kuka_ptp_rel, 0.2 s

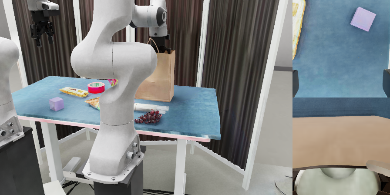R joints 18 12 -18 -120 2 131 -45, 573 -254 187, 0 -3 -100, -3 -100 3, 67. L joints 1 -41 1 -153 -1 113 45, 334 256 314, 2 -2 -100, -100 -4 -2, 85. Camera -652 -537 504, 89 26 -37, 28 -96 0

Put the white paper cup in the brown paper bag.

R: PTP_REL {A1 -0.18, A2 0.54, A3 0.21, A4 -0.18, A5 0.30, A6 0.65, A7 -0.21}
R: GRIP(66.6)
